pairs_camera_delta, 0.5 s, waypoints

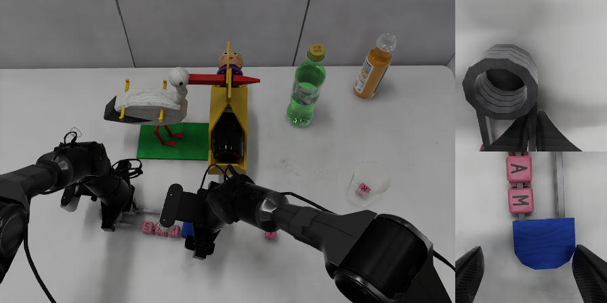R -61 150 856, -33 37 87, 19 -87 45, 69. L -207 119 909, 17 48 86, 13 -87 47, 6. Camera 879, 0 -46 -89

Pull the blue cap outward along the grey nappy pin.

R: position x=-6 y=-10 z=+13 rotation rx=+0.1 ry=-1.9 rz=-3.7 grip=+1 | L: position x=+0 y=+0 z=+0 rotation rx=-0.2 ry=+0.3 rz=+0.2 grip=-6
